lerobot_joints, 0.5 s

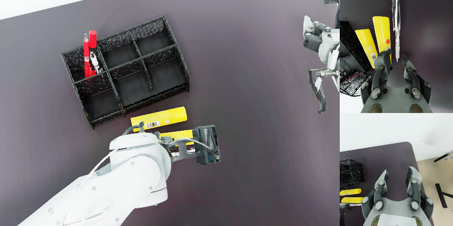R joints -75 -78 100 -113 -80 4 64, 522 -358 213, 82 -12 -56, -15 -99 -1, 51. L joints 37 -78 -14 -81 65 -28 -64, 397 -32 23, 24 -20 -95, -96 9 -26, 26. Camera 221 0 914, 28 -8 -96, -26 -97 0
{"right_j1.pos": -75.5, "right_j2.pos": -78.3, "right_j3.pos": 100.0, "right_j4.pos": -112.8, "right_j5.pos": -80.4, "right_j6.pos": 3.5, "right_j7.pos": 63.6, "right_grip.pos": 42, "left_j1.pos": 37.0, "left_j2.pos": -78.0, "left_j3.pos": -14.0, "left_j4.pos": -80.7, "left_j5.pos": 65.2, "left_j6.pos": -27.5, "left_j7.pos": -63.7, "left_grip.pos": 22}

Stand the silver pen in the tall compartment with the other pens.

{"right_j1.pos": -75.5, "right_j2.pos": -78.3, "right_j3.pos": 100.0, "right_j4.pos": -112.8, "right_j5.pos": -80.4, "right_j6.pos": 3.5, "right_j7.pos": 63.6, "right_grip.pos": 42, "left_j1.pos": 37.7, "left_j2.pos": -78.9, "left_j3.pos": -13.3, "left_j4.pos": -78.7, "left_j5.pos": 66.7, "left_j6.pos": -26.8, "left_j7.pos": -62.0, "left_grip.pos": 12}
